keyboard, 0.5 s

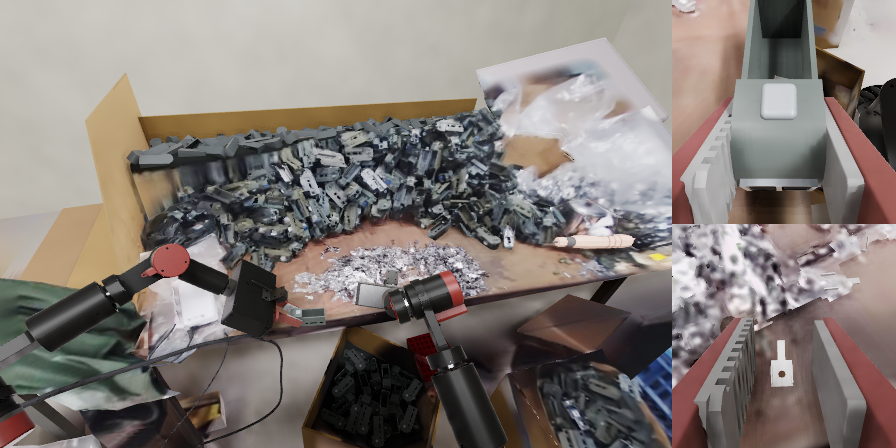R 133 601 503, 11 72 69, 99 0 -17, 20. L -81 604 438, 77 64 6, 9 -1 -100, 25. Base. Camera 626, 1 61 79, 100 -1 0

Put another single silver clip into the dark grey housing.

R> f10 s1 q1 L> x6
